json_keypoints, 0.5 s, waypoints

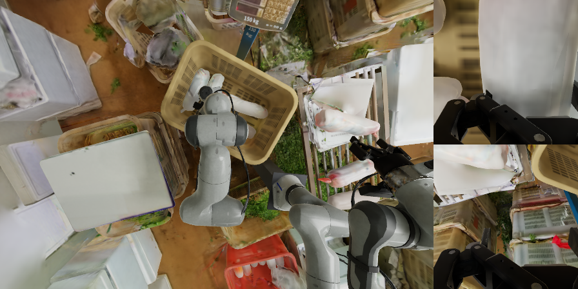R 344 -276 445, 46 -2 -89, 1 100 -2, 87. L 472 297 -221, -1 0 -100, 37 93 -1, 82. Camera 391 242 1051, -18 -2 -98, 9 -100 0
{"right": {"points": [289.0, -274.1, 551.8, 343.5, -329.9, 446.1, 344.3, -222.6, 444.3]}, "left": {"points": [472.9, 297.4, -100.5, 490.6, 344.2, -220.9, 452.9, 249.5, -220.1]}}

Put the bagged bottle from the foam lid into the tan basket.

{"left": {"points": [474.3, 299.8, -147.2, 485.2, 328.4, -267.3, 462.2, 270.3, -267.0]}}
